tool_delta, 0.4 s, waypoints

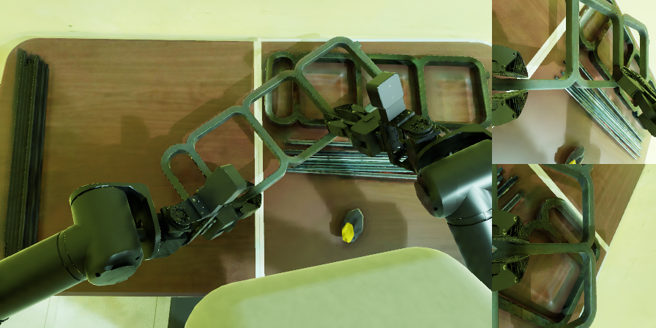R 187 785 349, -42 70 57, 80 0 59, 16. L 16 785 177, 57 71 42, 59 0 -81, 16. Camera 846, 0 96 29, 100 0 0

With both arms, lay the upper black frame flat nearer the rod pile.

R521453526512500487484 L471503475512500488484
